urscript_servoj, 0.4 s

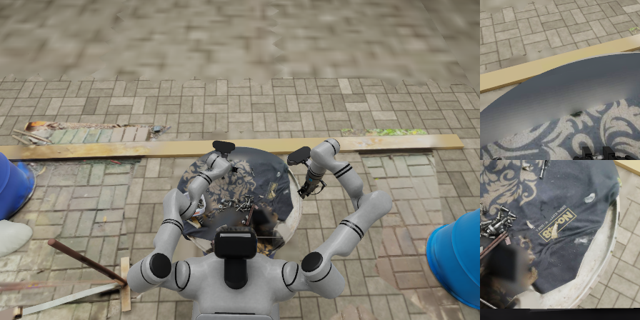R joints 59 58 -112 -78 -89 -106 184, 350 -281 161, 0 0 -100, 50 -86 0, 16. L joints -78 -113 94 33 147 63 -203, 554 33 18, 44 -13 -89, -27 -96 1, 18. Camera -156 -1 1227, 53 -1 -85, 0 -100 1
servoj([1.0376, 1.0118, -1.9497, -1.3654, -1.5527, -1.8426, 3.2134]) # right
rq_move(194) # right
servoj([-1.3700, -1.9747, 1.6489, 0.5701, 2.5729, 1.0953, -3.5394]) # left
rq_move(186) # left

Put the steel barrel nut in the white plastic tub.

servoj([-1.3212, -1.8526, 1.6463, 0.8953, 2.5137, 1.4306, -3.5055]) # left
rq_move(206) # left
